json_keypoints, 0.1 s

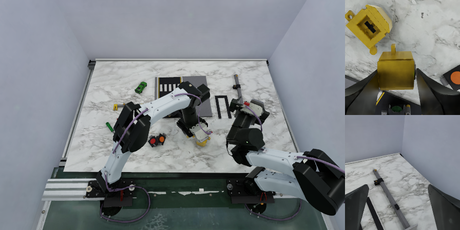R 291 -287 233, 84 -51 20, -53 -84 10, 85. L 240 -46 80, -35 -23 -91, -53 85 -1, 50. Camera -108 40 840, 49 -1 -87, -1 -100 0
{"right": {"points": [190.8, -226.5, 208.6, 319.2, -243.2, 227.9, 263.2, -331.5, 238.2]}, "left": {"points": [282.0, -18.7, 188.7, 221.4, -16.2, 79.4, 258.8, -75.5, 79.8]}}

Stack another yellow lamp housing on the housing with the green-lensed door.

{"right": {"points": [190.8, -226.4, 208.6, 319.4, -242.8, 227.9, 263.1, -331.7, 238.3]}, "left": {"points": [281.3, -18.0, 195.9, 232.9, -34.9, 86.5, 248.0, -58.9, 87.2]}}
